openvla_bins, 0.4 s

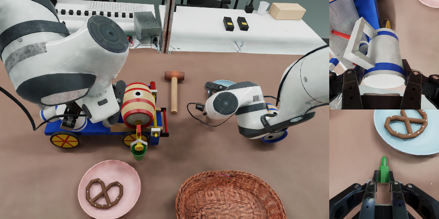R 202 9 988, 7 9 99, 96 26 -9, 20. L -262 13 605, -51 36 78, -10 88 -46, 56. Camera 745, 10 -66 -75

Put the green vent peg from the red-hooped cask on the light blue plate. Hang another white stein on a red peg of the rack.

128 128 128 128 128 128 0 125 127 140 127 129 130 47
